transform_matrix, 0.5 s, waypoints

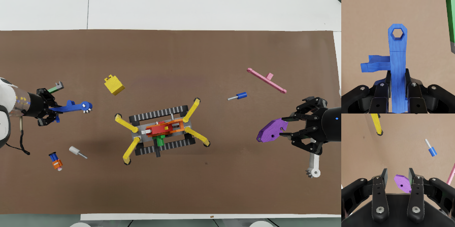R 479 -330 254, -1 27 -96, 96 -28 -9, 43. L 557 436 71, 1 -8 -100, 99 12 0, 21. Camera 462 0 748, 11 0 -99, 0 -100 0
right matrix: 0.296 0.955 -0.009 0.479 0.922 -0.283 0.266 -0.330 0.251 -0.086 -0.964 0.254; gripper: 0.043
left matrix: -0.115 0.993 0.010 0.557 0.990 0.115 -0.077 0.436 -0.078 0.001 -0.997 0.071; gripper: 0.021

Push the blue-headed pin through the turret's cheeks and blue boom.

right matrix: 0.070 0.997 -0.014 0.550 0.986 -0.067 0.154 -0.321 0.153 -0.024 -0.988 0.194; gripper: 0.046
left matrix: 0.151 0.981 0.119 0.549 0.987 -0.142 -0.082 0.422 -0.064 0.130 -0.990 0.082; gripper: 0.000
